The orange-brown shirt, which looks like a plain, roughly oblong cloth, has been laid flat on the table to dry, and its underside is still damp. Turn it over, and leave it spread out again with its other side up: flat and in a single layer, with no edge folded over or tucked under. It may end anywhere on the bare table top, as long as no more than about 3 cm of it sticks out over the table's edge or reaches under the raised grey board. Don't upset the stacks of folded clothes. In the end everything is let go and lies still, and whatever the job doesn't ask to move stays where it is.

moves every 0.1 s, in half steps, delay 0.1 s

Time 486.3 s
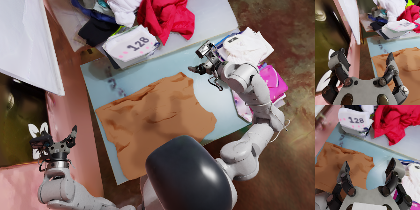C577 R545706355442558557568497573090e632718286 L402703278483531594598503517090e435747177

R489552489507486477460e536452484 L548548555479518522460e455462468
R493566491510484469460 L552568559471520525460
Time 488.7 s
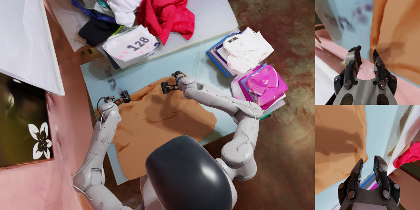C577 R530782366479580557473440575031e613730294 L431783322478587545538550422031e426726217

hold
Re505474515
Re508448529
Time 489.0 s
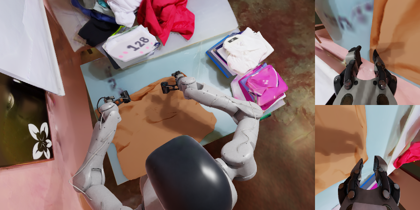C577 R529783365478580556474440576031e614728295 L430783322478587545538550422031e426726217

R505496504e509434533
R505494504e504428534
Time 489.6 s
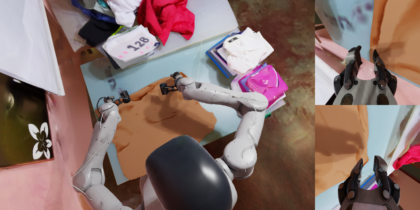C577 R528783365478580556472440575030e614714302 L430783322478587545538550422031e426726217

R514498508e479384537
R518498509e472368541
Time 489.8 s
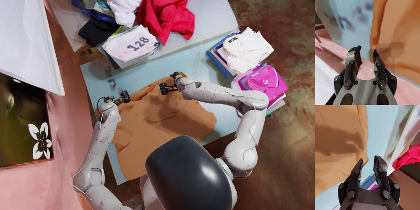C577 R527783364478580556471440575030e613712304 L430783322478587545538550422031e426726217

R522498510500506500500e461352541
R527496514501508498500e452338542
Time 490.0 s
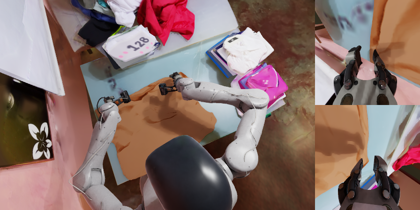C577 R526783363477580555471440575030e612709305 L430783322478587545538550422031e426726217

R533496519503508499500e440322539
R542494525503510497500e430310537
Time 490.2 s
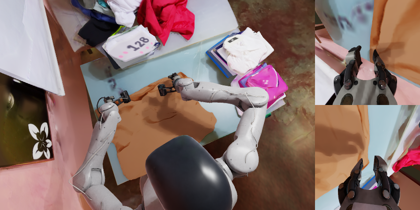C577 R524783362475581554470441575030e610706306 L430783322478587545538550422031e426726217

R551492530503512497500e416296534
R560490538506514496500e405286530
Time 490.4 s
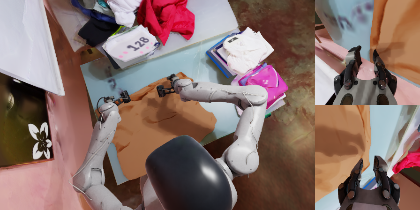C577 R521784360473581552469442575030e608703308 L430783322478587545538550422031e426726217

R572486547508516495500e391276522
R582482555509518493500e378268517
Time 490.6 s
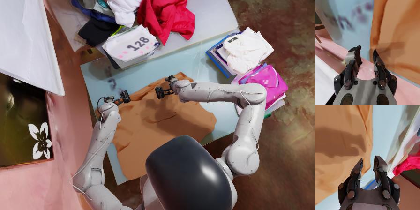C577 R518785357472582550469443576030e606701309 L430783322478587545538550422031e426726217

R593478566512520492500e378272511
R604472576514522491500e391284505
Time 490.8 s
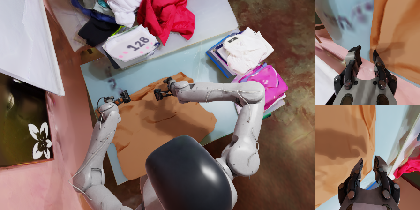C577 R516787355470583547467444576030e603698310 L430783322478587545538550422031e426726217

R614466589517524489500e401296501
R621462598520526488500e414308495
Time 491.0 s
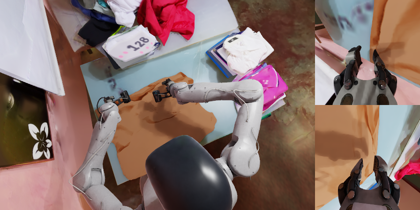C577 R514788352469584545466446577030e600694311 L430783322478587545538550422031e426726217

R626458606521528489500e426322493
R629454611523530490500e438336489
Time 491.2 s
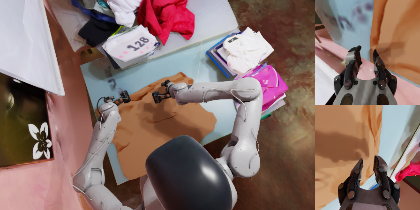C577 R514789351469584545466447577030e597691312 L430783322478587545538550422031e426726217

R630450614523530490500e447352486
R627448615523528490500e459368484
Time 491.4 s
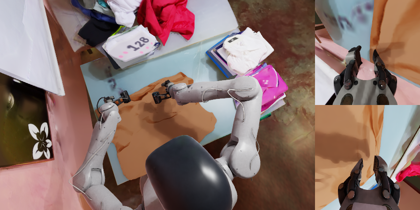C577 R515789352470584545466447577030e595687313 L430783322478587545538550422031e426726217

R622448613523528492500e470384484
R615448608522528493500
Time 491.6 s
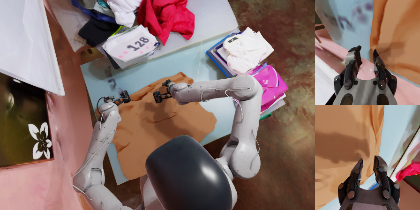C577 R516789353471584546466446577030e593684312 L430783322478587545538550422031e426726217

R607452601522526493500
R587464576516522498500e488432487
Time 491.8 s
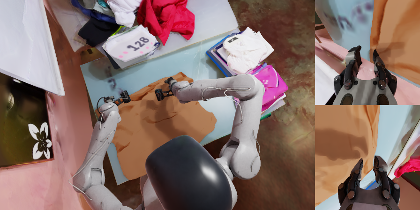C577 R520786358474583550467444576030e592680312 L430783322478587545538550422031e426726217

R568476552509518499500e481438488
R568470556511516498500
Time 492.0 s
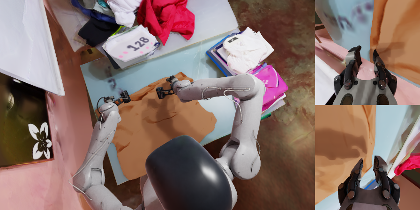C577 R521786358474583550468444576030e590677312 L430783322478587545538550422031e426726217

R569468561513518499500
R571472560511518498500
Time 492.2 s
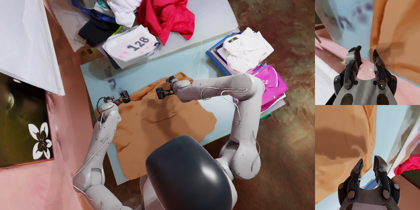C577 R523785360475581553469442576030e590675311 L430783322478587545538550422031e426726217

R553480542507514498500
R537488527505508498500
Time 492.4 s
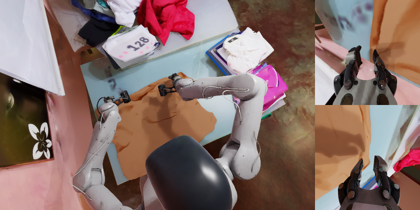C577 R527783364477580555472441576030e591674311 L430783322478587545538550422031e426726217

R526496516503504497500
R516500508
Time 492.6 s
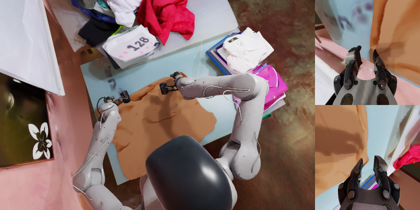C577 R529783365479580556473440575030e591673311 L430783322478587545538550422031e426726217

R509500505
R505498504
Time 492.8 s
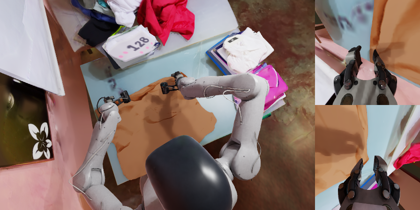C577 R530783365479580556473440575030e591672311 L430783322478587545538550422031e426726217

hold
hold
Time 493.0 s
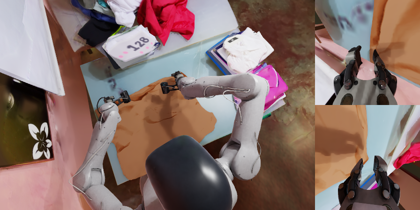C577 R530782366479580556473440575030e591672310 L430783322478587545538550422031e426726217

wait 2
R499504502 L500504500
R496508505 L500508500500498500500
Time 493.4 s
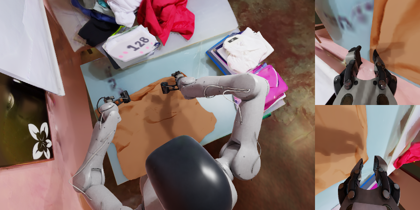C577 R530782366479580556473440575030e591672311 L430783322478587545538550422031e426726217

R496512505 L498510499
R494510504 L503512499
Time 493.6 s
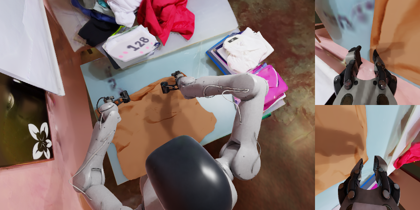C577 R530783367479580556473440575030e590673311 L429783322477586545539550423031e426726217

R494510504 L503512499e496490505
R494510504499498502500 L504512500498498499500e493488506
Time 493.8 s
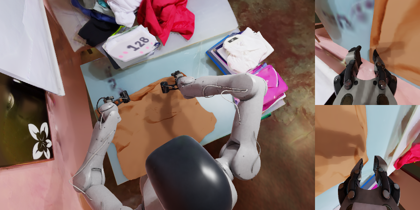C577 R529784367479580557473440575030e589674311 L430785322478587545539550423031e426726217

R494510504 L495510502
R495510507 L496510505
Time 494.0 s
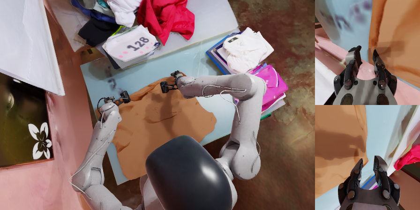C577 R529785368479580556473440575030e589674311 L429786322477587544540549423031e425725218

R495510507 L502510507
R496510505 L502510507
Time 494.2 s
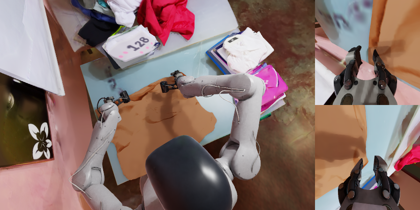C577 R529786369478580556473440575030e588675312 L429787322477587544540549423031e426725218

R496512505 L502510507
R494512504 L500510506
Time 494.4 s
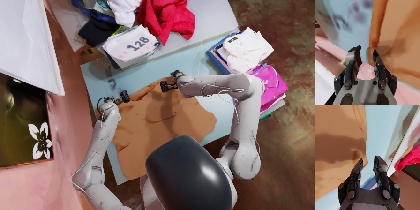C577 R529787369478580556473440575030e588676312 L429788323477587544540549423031e426725219

R494512504 L502508507e498490506
R494510504 L500508506e497490507
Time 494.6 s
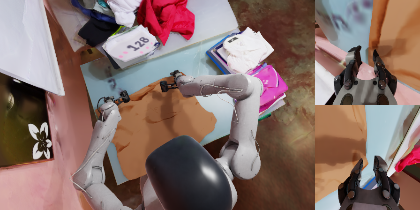C577 R528788370478580556473440575030e587677312 L429789324477587544540549423031e426725220

R496510505 L498508506
R496510505 L498510506
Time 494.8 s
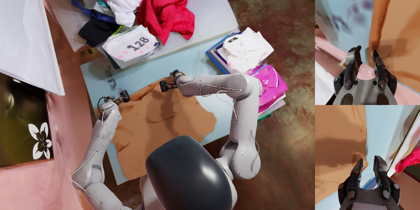C577 R528789371478580556473440575030e586678312 L428790324477587544540549423031e426724220

R496512505 L502510507
R494512504 L502510507
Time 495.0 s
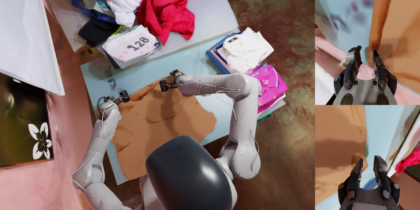C577 R528790372478580557473439575030e586679313 L428791325477587544540550423031e426724221

R500500500 L500500500
R500500500 L500500500
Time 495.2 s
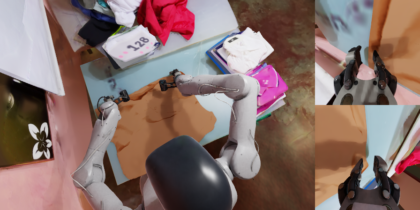C577 R527790372478580557473439575030e586679313 L428791325477587544540550423031e427724221

hold
hold
